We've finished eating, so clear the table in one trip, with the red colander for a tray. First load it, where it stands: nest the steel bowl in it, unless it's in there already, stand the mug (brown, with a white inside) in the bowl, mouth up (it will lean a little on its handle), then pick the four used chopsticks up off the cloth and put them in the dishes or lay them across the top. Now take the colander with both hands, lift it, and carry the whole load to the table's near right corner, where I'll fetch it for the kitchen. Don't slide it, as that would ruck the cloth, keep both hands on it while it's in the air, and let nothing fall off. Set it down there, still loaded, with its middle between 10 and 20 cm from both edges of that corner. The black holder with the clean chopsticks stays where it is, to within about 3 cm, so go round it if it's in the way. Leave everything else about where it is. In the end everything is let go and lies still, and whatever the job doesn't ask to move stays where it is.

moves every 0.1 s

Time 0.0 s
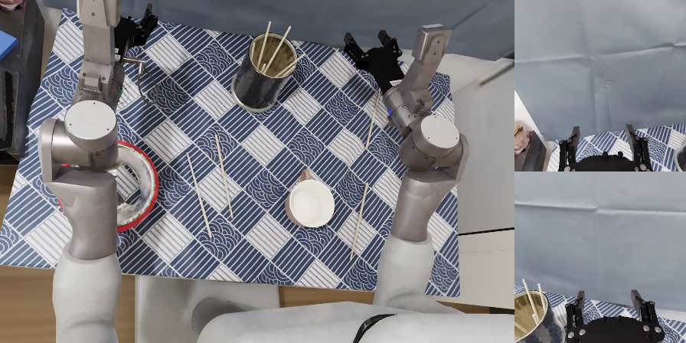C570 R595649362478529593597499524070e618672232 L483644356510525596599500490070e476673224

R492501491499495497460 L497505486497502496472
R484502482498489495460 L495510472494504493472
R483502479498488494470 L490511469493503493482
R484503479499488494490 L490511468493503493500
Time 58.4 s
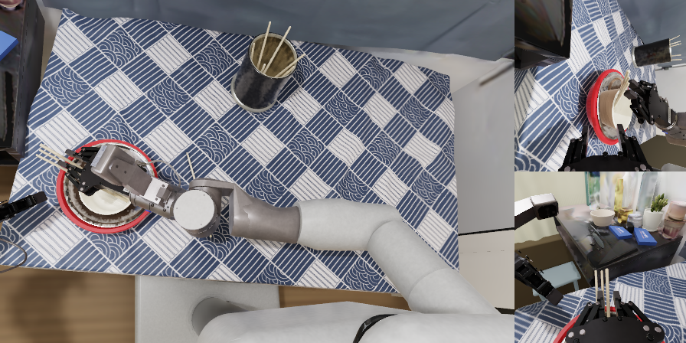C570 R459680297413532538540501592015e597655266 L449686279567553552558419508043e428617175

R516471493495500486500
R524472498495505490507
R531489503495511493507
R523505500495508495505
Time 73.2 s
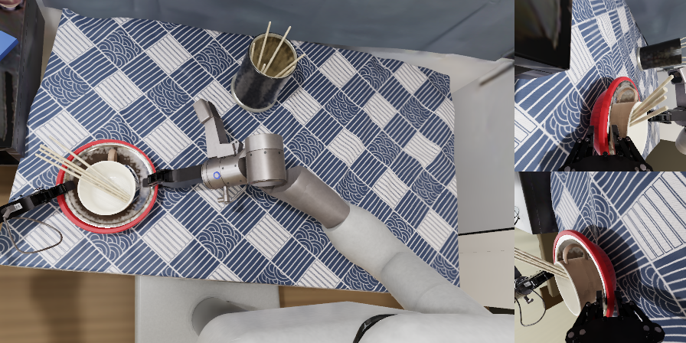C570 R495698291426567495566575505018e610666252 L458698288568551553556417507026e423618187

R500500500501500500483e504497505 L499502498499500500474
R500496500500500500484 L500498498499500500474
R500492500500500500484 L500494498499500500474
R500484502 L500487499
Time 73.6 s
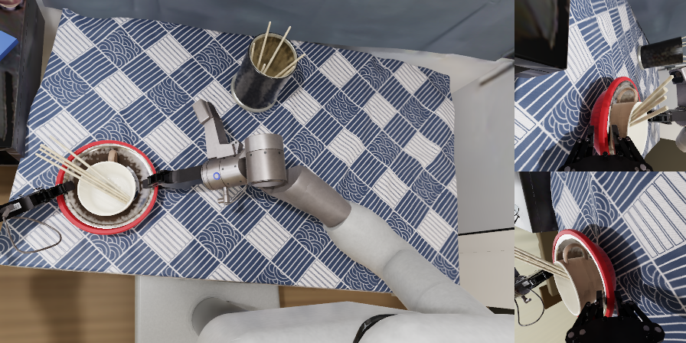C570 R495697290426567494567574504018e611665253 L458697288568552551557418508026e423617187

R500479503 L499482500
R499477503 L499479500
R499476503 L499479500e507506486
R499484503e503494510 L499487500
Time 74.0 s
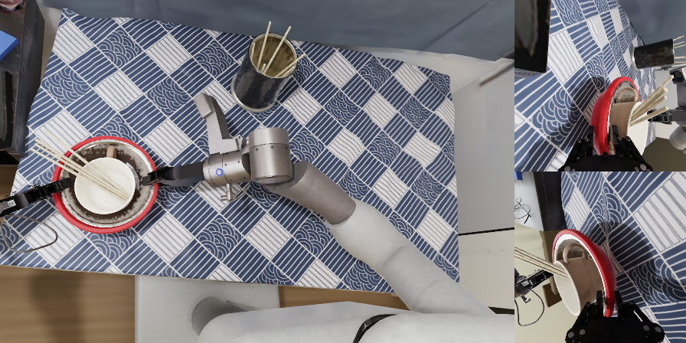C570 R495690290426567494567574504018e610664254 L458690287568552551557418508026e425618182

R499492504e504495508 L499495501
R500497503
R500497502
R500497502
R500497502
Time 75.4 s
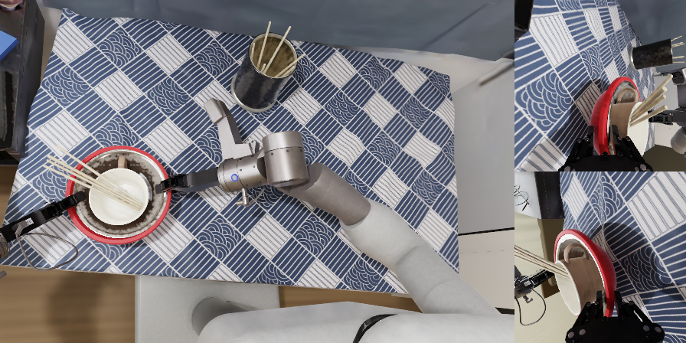C570 R501689286426567490566574509018e617663255 L465690282565551556556418511026e432622171

R520502492 L520502489
R529502490 L528502490
R532503488 L532503487
R533502490500503500490 L533502492500503500490
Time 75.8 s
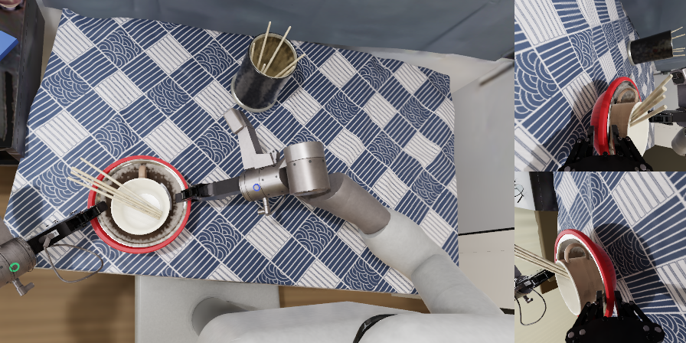C570 R512690282426567490566574509018e628663250 L476691277564551557556418511026e436622166

R536502493500505500490 L535501497500505500490
R535502495500505500490 L534501500500505500490e499510505
R535501497500504500490 L535500501500505500490e499512507
R537501497500505500490 L536500502500505500490
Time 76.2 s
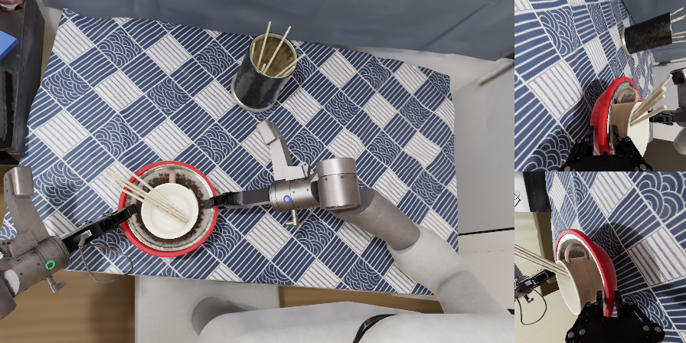C570 R526690280425566495566575506018e641661241 L490691277568551553556418508026e435625168

R536501497500505500490 L535500502500505500490
R536501497499505499490 L535500502500505500490
R537501497499504499490e528486475 L536500502500505500490
R535502497500504500490e526485474 L534499502500505501490
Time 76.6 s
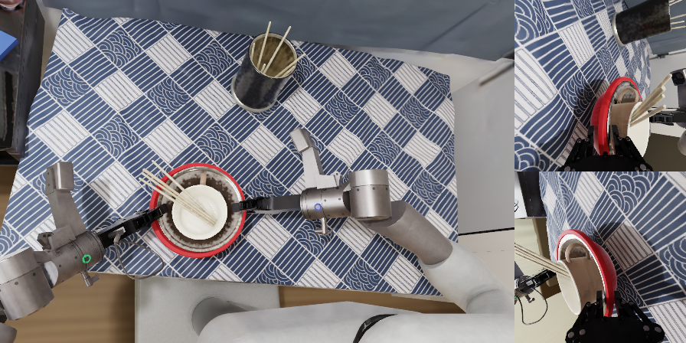C570 R540690278425566499566575501018e653655232 L503691278571551549556417505026e433629173

R535502496500505500490 L535500502500506501490e497516516
R537502495500505499490 L537500502500506500490e500520517
R536502496500504499490 L535499502501505500490
R536502496499504499490 L535498502501505500490
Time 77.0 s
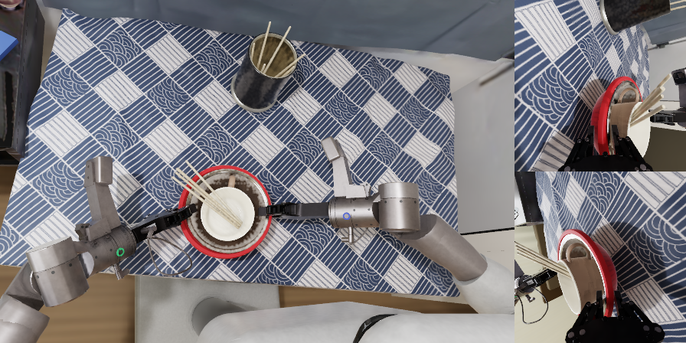C570 R554689277425566504566575498018e665644224 L517691278574552544557418501026e433636180

R537503495499505499490 L537499502500505500490
R535503496499505499490 L535499502500505500490
R536504495499504499490 L536498502501505500490
R538504495500504499490 L538498502501505499490
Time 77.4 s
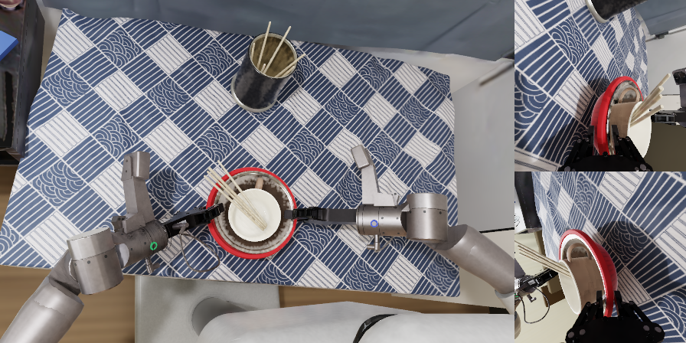C570 R567689276425565509565576494018e674625219 L531691279576552540557418498026e437646187

R536504494499504498490e518415518 L536498501500505499490
R536505493498504497490e503482469 L536499501500505499490
R540504493499504497490e491532430 L539498501500505499490
R540500496500505500490e485563403 L539495502501505498490
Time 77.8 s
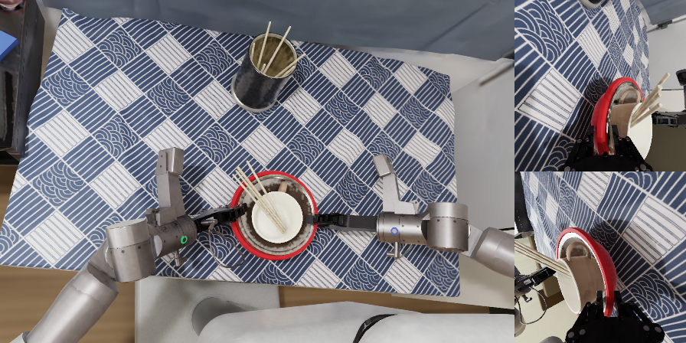C570 R578691274427568510567573490017e678602225 L542693280576554536559419496025e444656192

R543495498501506502490e479578385 L542491501501506497490
R547494496500507503490e474588375 L545490499500506497490e530525517
R546493496500508503490e470594373 L544490499500506496490e530522516
R546492496501509504490e466598374 L544490499500506496490
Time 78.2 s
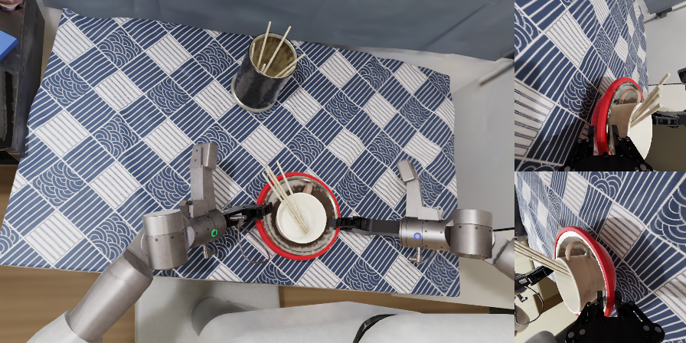C570 R593692272430570513569571488016e678597212 L557694281578554530559420492025e455666200

R546493496501510505490e463599379 L545491499501506496490
R543494497501510506490e461596390 L542491500501505497490
R540496497501510507490e460590405 L540493501500505498490
R537498499502510508490e462578426 L538495503501504499490
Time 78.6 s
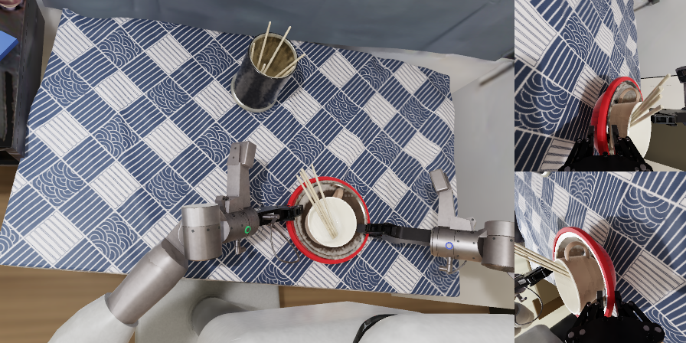C570 R607690270432572517570570483016e674604192 L572692280582552525556418488025e465671207

R533500501502509508490e469557451 L534497505501504499490
R533500502501507504490e480530473 L534498505500504499490
R536500498500505500490e486517482 L537497504500504499490
R535502495499505499490e485519481 L536498501500504500490
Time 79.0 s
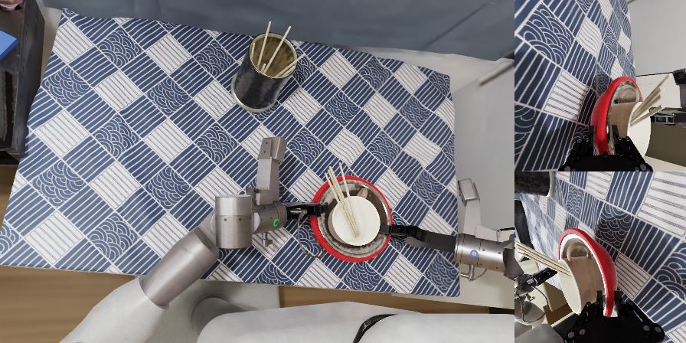C570 R622690270430566526563575479017e669609182 L588691282583552520555418485025e477674215

R535503494498505500490e484525481 L536498501500505500490
R536503494498505500490e483531480 L537498501501505500490
R535502494499505500490e483534480 L536498501501505500490
R535502494499505499490e483537480 L536498501500505499490
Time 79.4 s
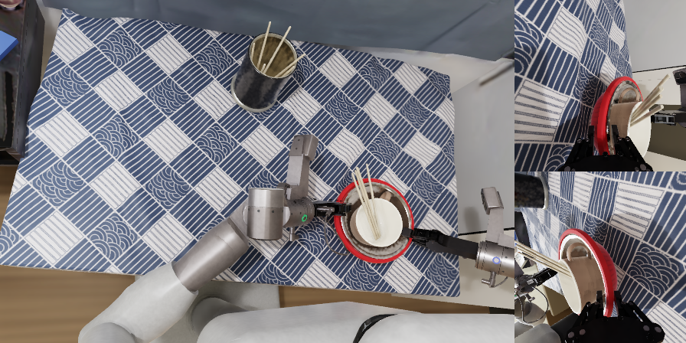C570 R634690268431566530561575475017e669604181 L600692283584552516554418481025e486675221

R536503495499505499490e483540480 L538499502500505499490
R535503495499505500490e484544480 L536498502500504500490e517493530
R533504495499505500490e485545481 L535499502500504500490e513491532
R530504495499504500490e486544483 L531500502501504500490
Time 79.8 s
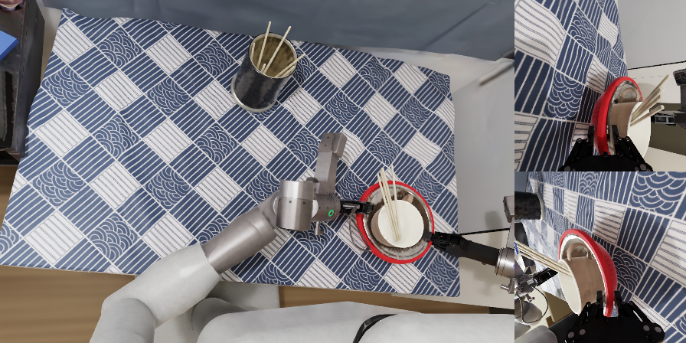C570 R648690267433566534560575471017e669602181 L615692283585552510553418479025e495672232

R525504496498503500490e487544484 L526501502501503499490
R520504497498503500490e488542485 L521501502501503499490
R512503498e488538485 L513499502e500492520
R510505498e490535488 L510501501e496492520
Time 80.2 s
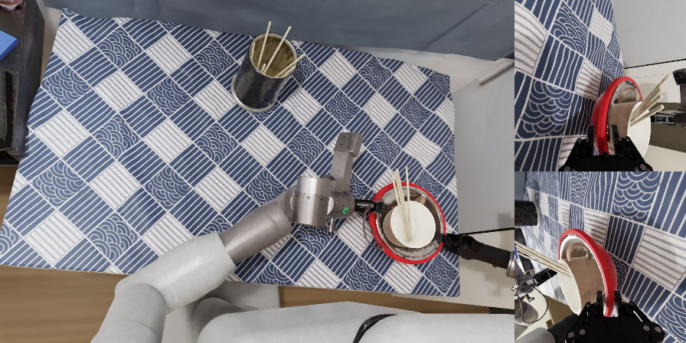C570 R655691266435567536559574469017e669605181 L623693284585552508552418477025e499669238

R509507498e491534490 L508503500
R508507498e492531492 L508504499
R508505499e493526493 L508502500
R508505499e494522495 L507502500e499493514
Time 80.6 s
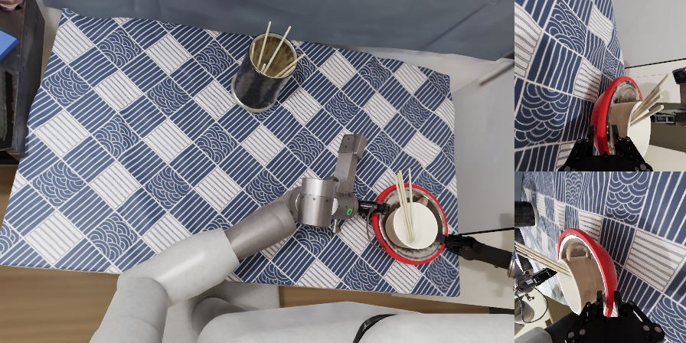C570 R658693266434567535559575469017e669608181 L626695283585552507552418476025e499668240

R508505499e495519496 L507502500e497492516
R507505499e496516497 L506502501
R505504498e497513497 L505502500
R503503498e497510497 L503500500
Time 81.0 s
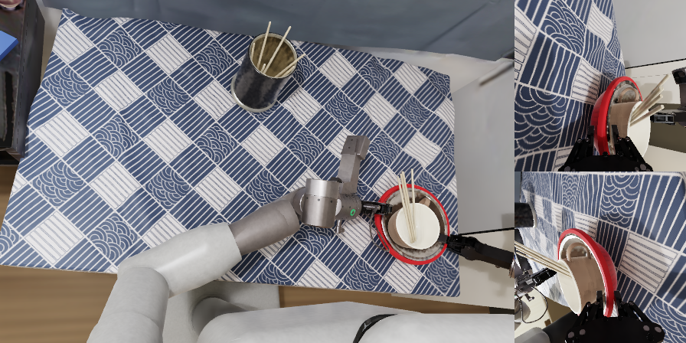C570 R660694266434567535559575469017e669611182 L628696283585552507552418476025e499666245

R502502498e497508496 Le498497506
R501501499e497508496 Le498497506
Re497508496
R500501498e497507496
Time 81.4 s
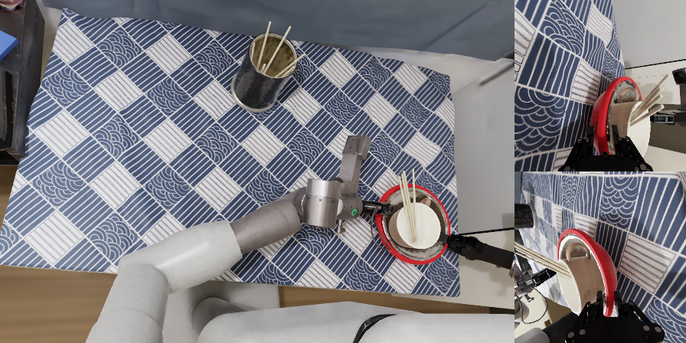C570 R661694266434567536559575469017e669612182 L628696283585552508552418476025e499665246

R500501498e497507496
R500501498e497507496
R500501498e497507496
Re497507496
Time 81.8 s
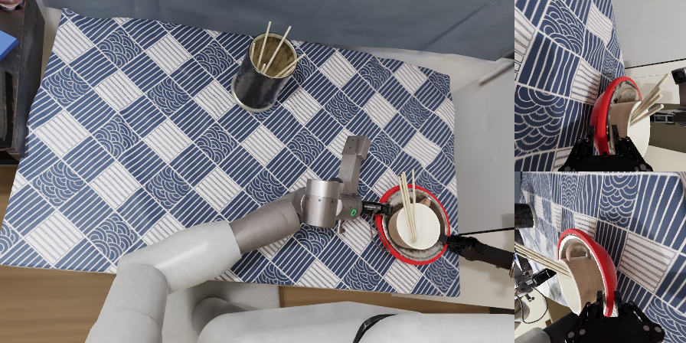C570 R660695266434567535559575469017e669611182 L628696283585552507552418476025e499665246

R500504499 L500502501
R500507500 L500505501
R501505500e506486508 L500504501
R501504500e507481510 L500503501e496495508
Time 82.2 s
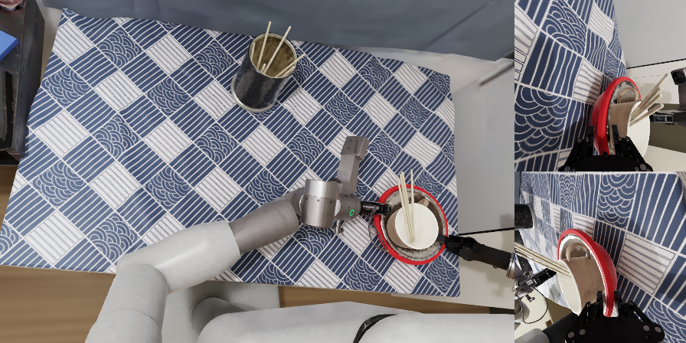C570 R660696266434566536558575468017e670610183 L628697283585551508552418476025e499665246

R501505498 L501504500e496494510
R501506499 L500506500
R500506500 L500506500
R500500500 L500500500
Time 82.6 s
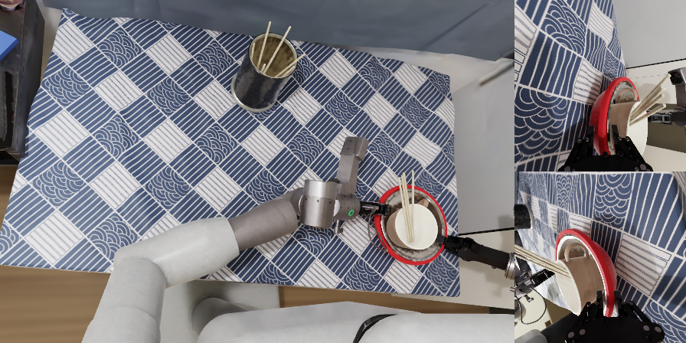C570 R661698265434567535558575468017e671607185 L629698283586550508551417476025e498664248

R500500500 L500500500500500500490
hold
hold
R500501501 L500502500
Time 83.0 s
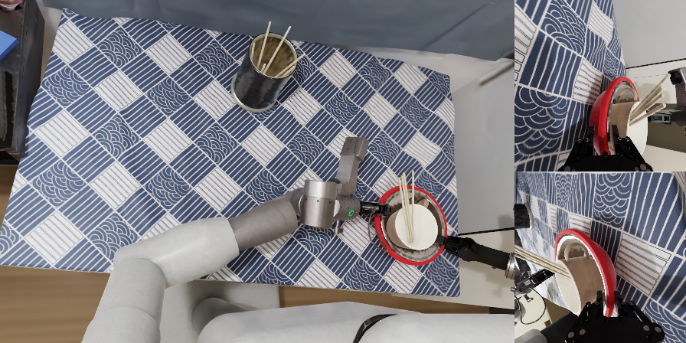C570 R661698265434567535559575468017e671607185 L629698283586550508551417476025e498664248

R500502501 L500502500
L500502500
Re503492505 L500502500
Re502492504
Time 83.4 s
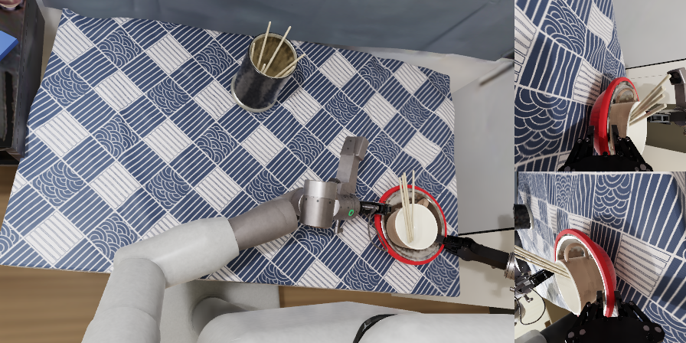C570 R661698266434567536558575468017e672606186 L629698284586550508550417476025e498664248

L500502499
hold
hold
hold
hold
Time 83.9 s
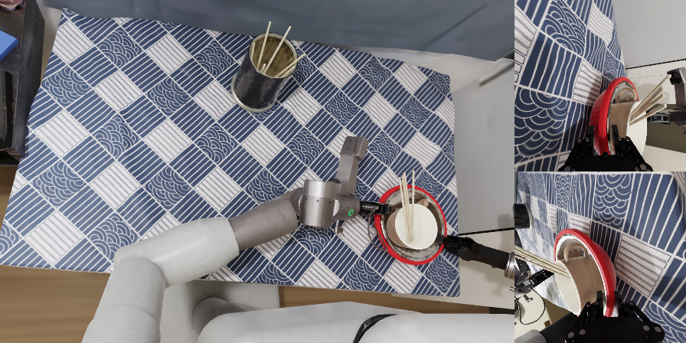C570 R661698266434567535559575468017e672606187 L629698284586550508550417476025e498664248

R500500499500500500514 L500501499500500500514
R500500499500500500513 L500501499500500500513
R499500500500500500511 L500501500500500500511
L499500502
